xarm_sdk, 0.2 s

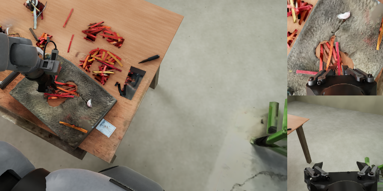R 304 -446 245, 75 30 -58, 39 -92 3, 90. L 294 438 60, 1 0 -100, -94 -34 -1, 17. Camera 129 -37 962, 31 16 -94, 44 -90 0
right.set_servo_cartesian([303.9, -446.0, 245.1, 177.0, -54.2, 25.4])
right.set_gripper_position(850)
left.set_servo_cartesian([293.7, 438.4, 59.6, -179.6, -0.1, -69.9])
left.set_gripper_position(161)

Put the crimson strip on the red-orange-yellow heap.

left.set_servo_cartesian([292.3, 437.8, 33.2, -180.1, -0.1, -69.5])
left.set_gripper_position(166)
